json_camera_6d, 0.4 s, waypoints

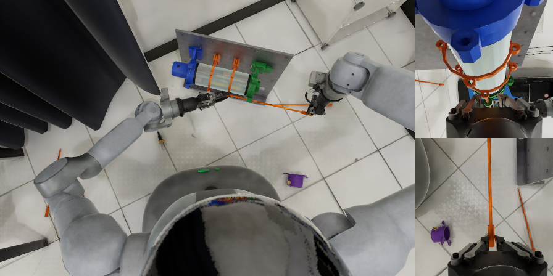R 365 -93 972, -1 25 97, 24 -94 24, 11. L 74 -157 988, 96 -26 13, 8 -20 -98, 31. Camera 1268, 0 -18 -98
{"right": {"position": [0.365, -0.093, 0.972], "rotation": [-0.971, -0.233, 0.054, 0.239, -0.940, 0.243], "gripper": 0.011}, "left": {"position": [0.074, -0.157, 0.988], "rotation": [-0.279, -0.945, 0.171, 0.083, -0.201, -0.976], "gripper": 0.031}}

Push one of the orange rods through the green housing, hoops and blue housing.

{"right": {"position": [0.361, -0.095, 0.974], "rotation": [-0.971, -0.230, 0.058, 0.237, -0.940, 0.245], "gripper": 0.000}, "left": {"position": [0.074, -0.157, 0.988], "rotation": [-0.282, -0.944, 0.172, 0.080, -0.202, -0.976], "gripper": 0.030}}
